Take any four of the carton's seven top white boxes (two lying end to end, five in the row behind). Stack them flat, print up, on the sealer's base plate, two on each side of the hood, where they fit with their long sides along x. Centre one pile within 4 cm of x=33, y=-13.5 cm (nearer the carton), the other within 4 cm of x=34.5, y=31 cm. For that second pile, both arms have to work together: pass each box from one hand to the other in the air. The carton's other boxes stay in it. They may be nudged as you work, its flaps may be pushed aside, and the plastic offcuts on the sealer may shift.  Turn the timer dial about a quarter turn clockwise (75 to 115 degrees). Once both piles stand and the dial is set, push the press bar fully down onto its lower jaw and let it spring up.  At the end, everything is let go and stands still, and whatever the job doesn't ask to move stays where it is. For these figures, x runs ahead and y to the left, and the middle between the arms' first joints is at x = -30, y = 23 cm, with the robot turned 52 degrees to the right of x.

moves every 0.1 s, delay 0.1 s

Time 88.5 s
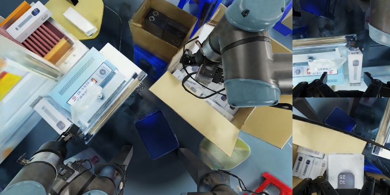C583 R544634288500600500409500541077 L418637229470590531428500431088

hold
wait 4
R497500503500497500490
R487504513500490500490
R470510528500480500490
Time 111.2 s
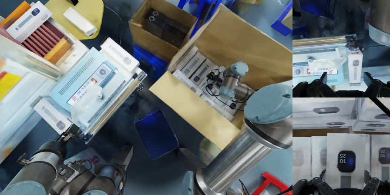C583 R615753302500600499426501567088 L418637229470590531428500431088

R501498500
R502497501
R502498501
R501498501
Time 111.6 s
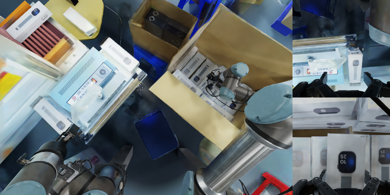C583 R615753302500600500426500567088 L418637229470590531428500431088

hold
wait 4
R496501495
R491500491499501500500
R487500487500502500500
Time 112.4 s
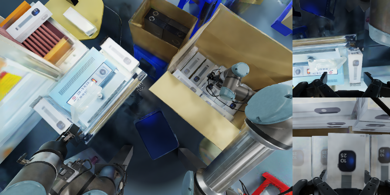C583 R615753302500600500426500567088 L418637229470590531428500431088

R484500485
R483500484500502500500
R483500484
R483500483
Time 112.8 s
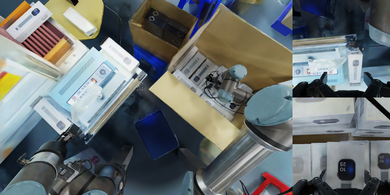C583 R611753299500600500427500568088 L418637229470590531428500431088

R487500487
R491500491
R494500495500501500474
R497500497500500500474
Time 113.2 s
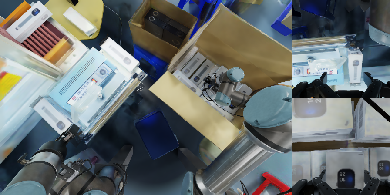C583 R608753296500600500428500569088 L418637229470590531428500431088

R498500499500500500474
hold
R500500501500500500485
R501500501500500500485
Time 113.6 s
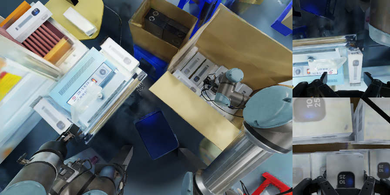C583 R607753295500600500428500569077 L418637229470590531428500431088

R501490501500500500485
R500480500
R499461499
R498446497
R495434497
R492426497500499500490
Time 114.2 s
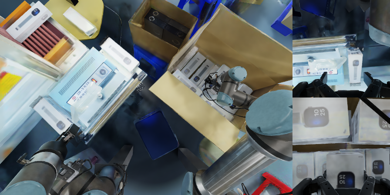C583 R607745295500600500428500569077 L418637229470590531428500431088

R485421499500496500490
R479418501500494500490
R473415502500492500490
R470414504500490500490
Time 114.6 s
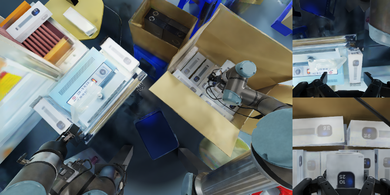C583 R604726295500600500426500567077 L418637229470590531428500431088

R476434503500492500490
R474434503500492500490
R472432504500491500490
R467427502500491500490
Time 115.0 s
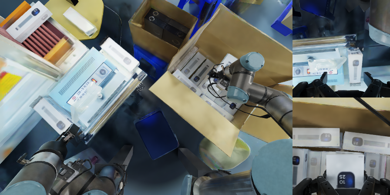C583 R597708296500600500421500562077 L418637229470590531428500431088

R462422501500491500490
R456421498500491500490
R451422495500492500490
R461441495500494500490
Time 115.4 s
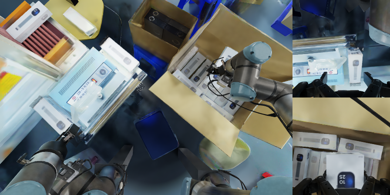C583 R589690296500600500417500556077 L418637229470590531428500431088

R458442493500495500490
R455442492500495500490
R450437490500495500490
R445433489500494500490
